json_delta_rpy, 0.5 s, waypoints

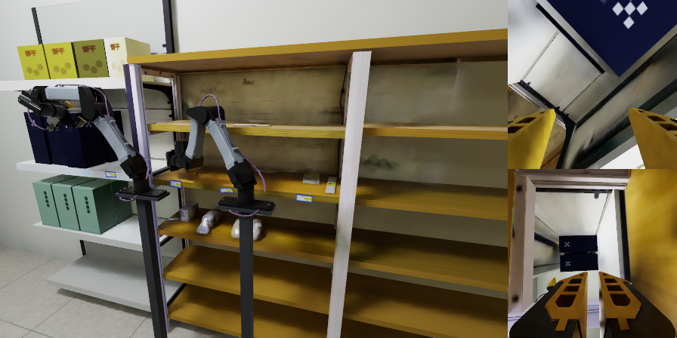R 247 264 74, 53 84 -8, -4 -7 -100, 10. L 138 688 295, 98 14 -17, 2 70 71, 92. Camera -828 -508 359, 92 28 -26, 28 -96 0

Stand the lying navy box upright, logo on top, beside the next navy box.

{"done": true}
